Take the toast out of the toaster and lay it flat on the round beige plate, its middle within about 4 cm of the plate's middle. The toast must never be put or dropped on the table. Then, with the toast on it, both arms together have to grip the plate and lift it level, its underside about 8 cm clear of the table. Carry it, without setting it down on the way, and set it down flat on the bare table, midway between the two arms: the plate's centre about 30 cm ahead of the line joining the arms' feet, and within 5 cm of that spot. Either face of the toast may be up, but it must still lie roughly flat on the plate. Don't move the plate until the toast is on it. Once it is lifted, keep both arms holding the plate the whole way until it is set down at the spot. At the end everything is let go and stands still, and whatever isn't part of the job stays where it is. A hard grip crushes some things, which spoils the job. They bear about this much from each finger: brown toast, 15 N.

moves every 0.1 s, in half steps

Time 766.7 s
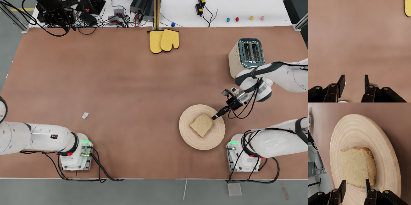C570 R592740312436563456552578535040e635590292 L401642396509600497600491498040e375588281

R508492504 L556542444502498486500
R510492504 L560542444500496486500
R512492504 L568548442500496484500
R510492504 L558540450500496488500
R510490506 L558540448502498488500
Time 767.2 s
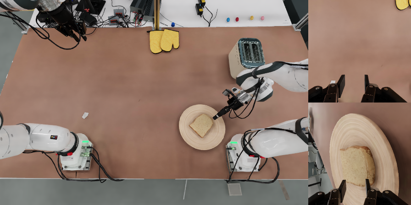C570 R593740312436563455552578534040e635590292 L411650389516599495599484497040e375587275

R512490506 L560542446502498486500
R514488506498504502500 L568546442502496484500
R512488506 L554536448502496486500
R512488506 L554538446500496486500
R512490506 L558538446500496486500
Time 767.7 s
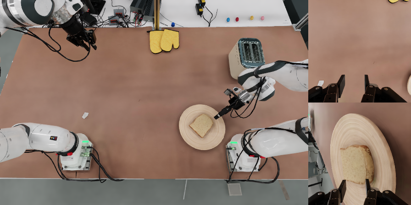C570 R595740312436562455552579534040e636590292 L421658382523597494597477497040e374587270

R514490506 L566544444500496484500
R512490506 L554536452502496488500
R512488506498504502500 L554538450502496488500
R514488508 L558538448502496486500
R516488508 L564542442500496484500
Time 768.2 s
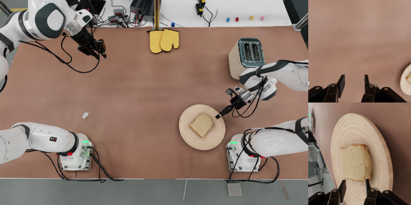C570 R597739313435561455551579533040e637590292 L433667374530595492595469496040e374588266

R514490508 L552534450500496488500
R514490506498504500500 L552536450502496488500
R514490506 L556536450502496486500
R516490506496504500500 L562540446500496484500
R514490506 L548532452500496488500
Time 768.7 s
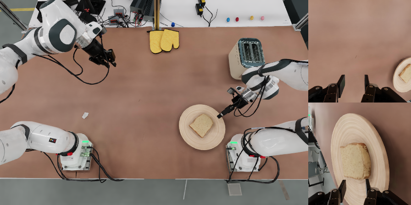C570 R599738314435561454552579532040e637590292 L444675367537592491593463497040e374588264

R516490506498506502500 L548534452502498488500
R518492506 L552536452502498486500
R522492506496504502500 L560540446502498484500
R518492506 L548532454502500486500
R518494508 L548534454502500486500
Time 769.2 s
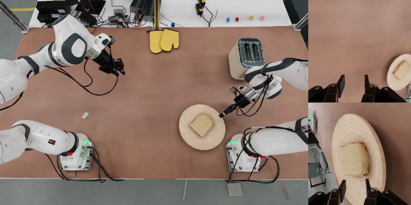C570 R602737314434560455551580531040e638590292 L455683359543590489590456498040e374588263

R520496508496504500500 L550536454502500486500
R522496506496504500500 L558542452502500484500
R518498506 L548536460502500488500
R520498506496504502500 L550540460500500488500
R520498506494504502500 L554544460500500486500
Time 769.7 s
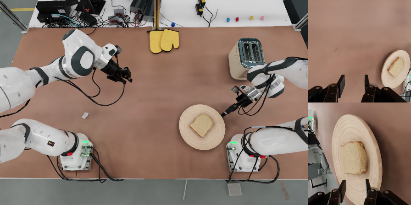C570 R604736315433559455551581529040e639590293 L463689352549587489587451497040e374588263

R522498506494502502500 L564550458500500484500
R520500506 L552546466500500488500
R520502506 L554548466498500488500
R520502506496502502500 L558548466498500488500
R520500504 L566554462498502486500
